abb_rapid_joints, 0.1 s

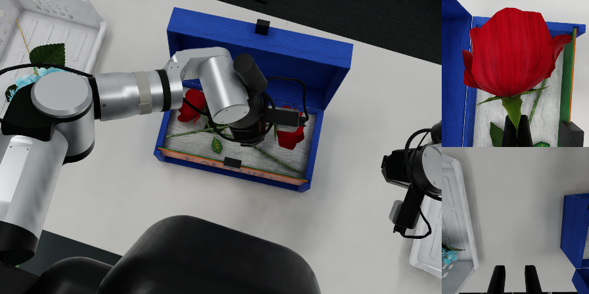R joints -48 -64 28 -93 -66 90 121, 382 -328 225, -1 1 -100, 0 100 1, 23. L joints -83 32 -75 -68 81 53 117, 414 -18 160, 6 -35 -93, -99 -16 0, 3. Camera 168 -9 1071, 19 6 -98, 30 -95 0
T_ROB_R: MoveAbsJ [-48.1,-64.1,27.5,-93.5,-66.5,89.6,121.2], vmax, fine, tool0;
T_ROB_R: g_MoveTo 22.9;
T_ROB_L: MoveAbsJ [-82.8,31.7,-74.7,-67.8,81.5,53.3,116.5], vmax, fine, tool0;
T_ROB_L: g_MoveTo 2.7;

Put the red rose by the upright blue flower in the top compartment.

T_ROB_R: g_MoveTo 23.9;
T_ROB_L: MoveAbsJ [-83.6,28.0,-75.3,-63.7,81.8,53.9,119.3], vmax, fine, tool0;
T_ROB_L: g_MoveTo 0.0;
